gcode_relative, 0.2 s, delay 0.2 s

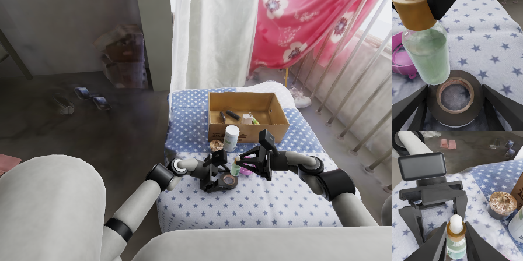R 421 -85 101, 29 88 -37, 95 -30 1, 18. L 405 -56 16, -7 -89 -46, -100 8 -1, 60. Base. Camera 65 62 597, 70 -2 -71, -2 -100 1

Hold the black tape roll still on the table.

T1 G91 G1 X-3.6 Y3.9 Z-4.4 A0.0 B0.5 C0.6 S12.7
T2 G91 G1 X0.0 Y0.0 Z0.0 A0.0 B0.0 C0.0 S54.2
